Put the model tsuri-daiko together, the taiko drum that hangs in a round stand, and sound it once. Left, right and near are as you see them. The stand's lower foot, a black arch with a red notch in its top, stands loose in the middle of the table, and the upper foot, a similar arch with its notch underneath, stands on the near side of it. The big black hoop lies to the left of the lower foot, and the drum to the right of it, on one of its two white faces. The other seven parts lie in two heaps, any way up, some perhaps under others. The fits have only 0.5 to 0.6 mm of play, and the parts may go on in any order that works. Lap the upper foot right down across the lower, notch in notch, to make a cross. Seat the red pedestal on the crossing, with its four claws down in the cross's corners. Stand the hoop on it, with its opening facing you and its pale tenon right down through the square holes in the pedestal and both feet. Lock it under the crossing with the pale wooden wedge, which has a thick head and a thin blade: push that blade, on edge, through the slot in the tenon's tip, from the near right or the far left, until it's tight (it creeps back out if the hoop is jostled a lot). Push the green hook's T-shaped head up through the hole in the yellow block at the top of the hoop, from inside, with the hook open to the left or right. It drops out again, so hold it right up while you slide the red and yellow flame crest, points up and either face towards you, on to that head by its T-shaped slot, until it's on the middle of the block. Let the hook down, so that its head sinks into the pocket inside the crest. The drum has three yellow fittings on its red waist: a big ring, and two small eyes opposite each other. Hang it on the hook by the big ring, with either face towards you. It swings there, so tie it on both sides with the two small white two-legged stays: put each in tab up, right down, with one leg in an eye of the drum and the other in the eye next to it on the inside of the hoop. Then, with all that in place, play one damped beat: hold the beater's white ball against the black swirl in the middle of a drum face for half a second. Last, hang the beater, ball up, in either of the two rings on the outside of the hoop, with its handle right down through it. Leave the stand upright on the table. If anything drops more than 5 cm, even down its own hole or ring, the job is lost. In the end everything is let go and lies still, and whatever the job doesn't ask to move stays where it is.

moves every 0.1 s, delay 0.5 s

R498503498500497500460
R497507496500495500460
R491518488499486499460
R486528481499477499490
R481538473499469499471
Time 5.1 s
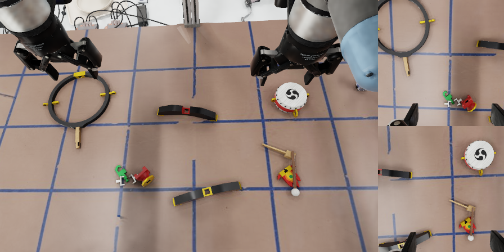C566 R543613319501600507600499497087 L429612327498600500600502501087

R478546468499463499485
R476550465499459499500
R474553464499457499500
R474555463499456499500
R473555462498455499500
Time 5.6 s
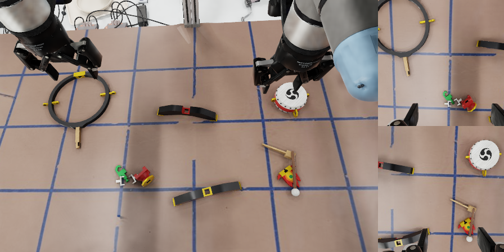C566 R541617317501600506600499507056 L429612327498600500600502501087

R473556462498455499500
R473556461498454499500
R473556461499454499500
R473557461499454499500
R472557461499454499500
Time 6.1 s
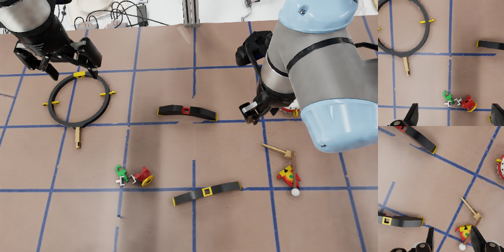C566 R534632307500600505588498547048 L429612327498600500600502501087

R472557461499454499500
R472558461499453499500
R473558461499453499500
R473558461499454499500
R473557461499454499500
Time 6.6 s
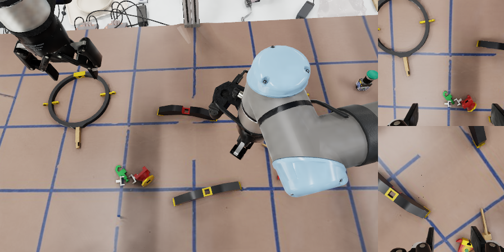C566 R525649296499600502556498583048 L429612327498600500600502501087

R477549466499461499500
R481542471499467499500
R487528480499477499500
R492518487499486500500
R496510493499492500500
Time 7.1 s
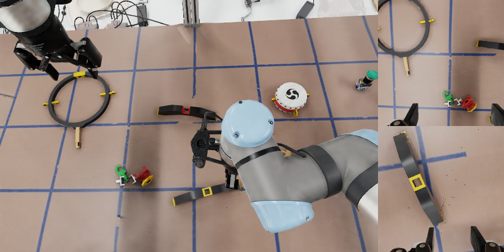C566 R517666285499600501511499599048 L429612327498600500600502501087

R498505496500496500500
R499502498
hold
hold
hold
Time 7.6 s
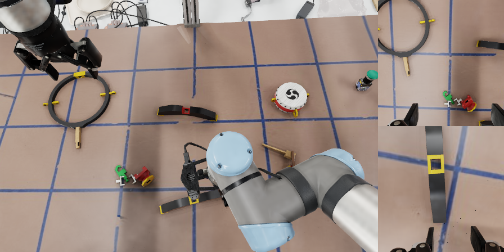C566 R511677277500600500480500598048 L429612327498600500600502501087

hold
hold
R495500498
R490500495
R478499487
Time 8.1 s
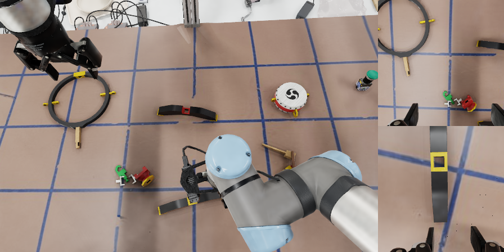C566 R511678276500600500477500597048 L429612327498600500600502501087

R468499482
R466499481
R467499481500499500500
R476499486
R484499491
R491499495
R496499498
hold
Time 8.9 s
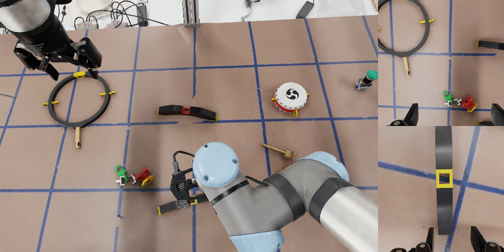C566 R504678273500600500477500597048 L429612327498600500600502501087

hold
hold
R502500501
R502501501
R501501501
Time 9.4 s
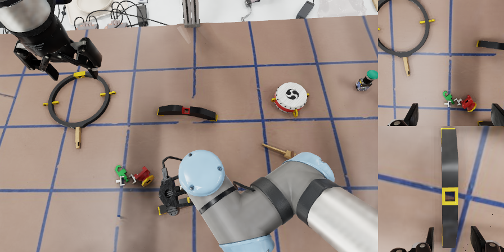C566 R499678270500600500476500597048 L429612327498600500600502501087

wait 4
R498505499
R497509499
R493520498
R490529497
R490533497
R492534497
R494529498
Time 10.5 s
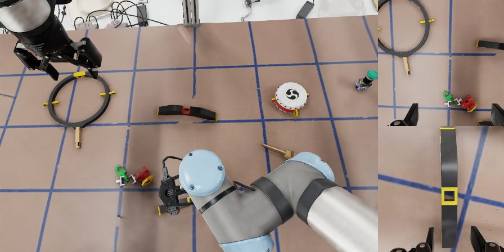C566 R499678270500600500476500597048 L429612327498600500600502501087

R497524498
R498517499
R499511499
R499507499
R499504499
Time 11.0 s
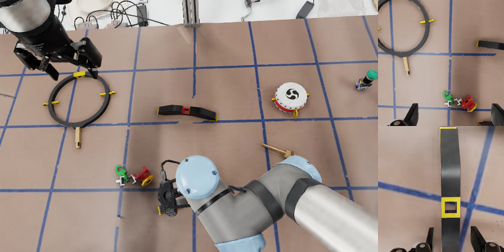C566 R497686269500600500476500597048 L429612327498600500600502501087

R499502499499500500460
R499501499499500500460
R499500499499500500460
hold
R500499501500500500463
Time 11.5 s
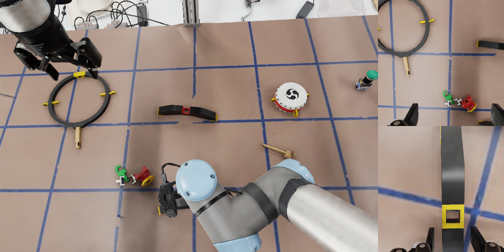C566 R497691269500600500476500597048 L429612327498600500600502501087

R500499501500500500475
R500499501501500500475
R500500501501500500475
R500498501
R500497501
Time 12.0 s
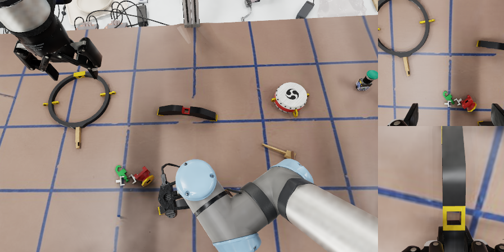C566 R496692269500600499476501597025 L429612327498600500600502501087

R500491500
R500485499
R500483499
R500482499
R500487499
R500491500
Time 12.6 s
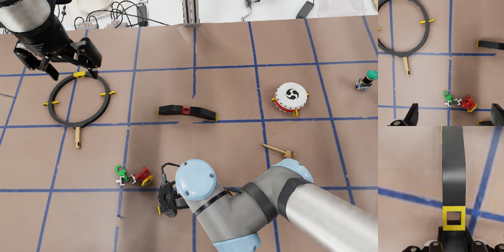C566 R496691269500600500476500597025 L429612327498600500600502501087

R500495500
R500497500
hold
hold
hold
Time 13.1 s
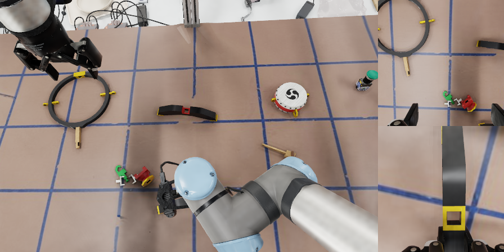C566 R497687269500600500476500597025 L429612327498600500600502501087

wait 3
R499500504500499500490
R499499507500497500490
R497497521500492500490
R496496533499486500490
R494492547499481500490
R492490557499477500490
R491487563499474500490
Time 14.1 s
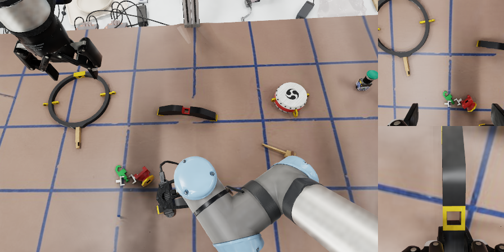C566 R496686269500600500476500597025 L429612327498600500600502501087

R491485566500473499490
R491483568500472499490
R491482568500472499490
R491482569500472499490
R491482569499472500490
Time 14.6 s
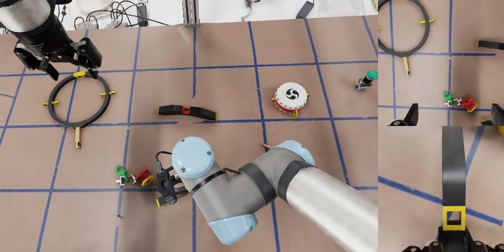C566 R495684280500600499462500592025 L429612327498600500600502501087

R490484570499471500490
R490486570499471500490
R490489571499471500490 L501504498500499501474
R490491571500471499490 L503508495500498502474
R490496572500471499490 L508521487501494506474
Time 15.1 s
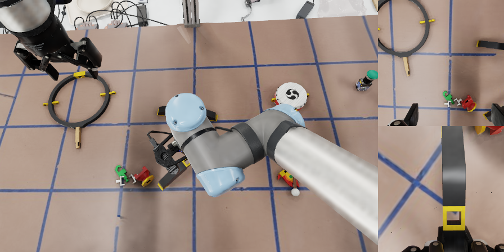C566 R492678300501600500437501578025 L429612327498600500600502501087

R490500572500470499490 L513533480502491509490
R491507572499470499490 L517544472503488512489
R491513572499470499490 L520553467505486514500
R492521565499473500490 L521558464507485515500
R493527559499476500490 L522560463508485516500
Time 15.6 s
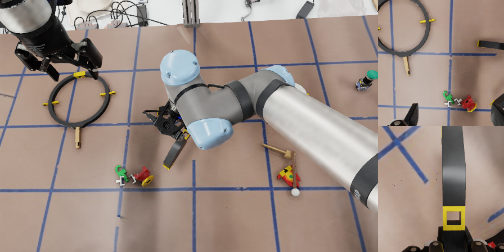C566 R490674322501600499417501555025 L429613327497600500600503502080

R495527543500483500490 L522561462511484515500
R496525529500488500490 L523561462512484515500
R498519517500493500490 L523561462514485514500
R499513509500496500490 L523561462516485513500
R500508505 L523561462518485512500
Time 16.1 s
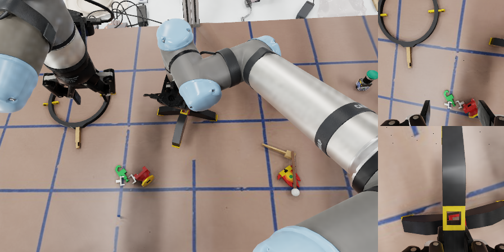C566 R487675343502600500404502527025 L434626319485599503598514514061

R500505503 L523561462519486511500
R500503501 L523561462520486509500
L523562463521487508500
L523561463523487507500
L522561463524488506500
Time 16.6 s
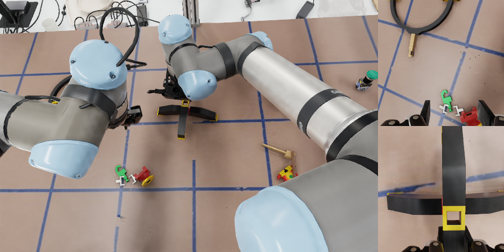C566 R486681352502600500401502515025 L441645307469594511591526532061

L522560463525489504500
L522560463525490502500
L522559464526490501500
L522558464526491499500
L519550469523493499500
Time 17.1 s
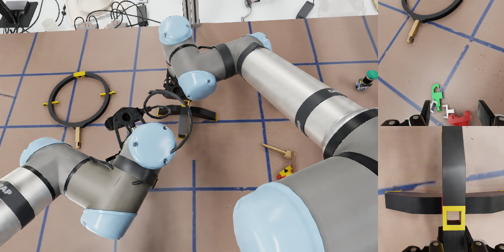C566 R486683352502600500401502514025 L447664296458587526582525551061

L516542473520494498500
L511528481514496498500
L506518488509498499500
L503510493505499499500
L501505497
